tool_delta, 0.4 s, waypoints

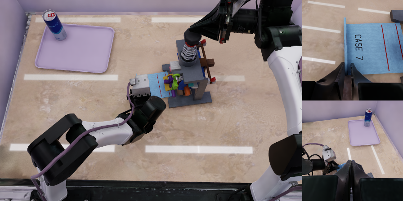R 102 555 429, -98 10 20, 20 0 98, 0. L -57 881 370, -12 44 89, 99 -2 14, 8. Camera 907, -2 93 37, 100 2 0

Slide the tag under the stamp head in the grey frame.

R500500500500499500500 L503514499499508501499
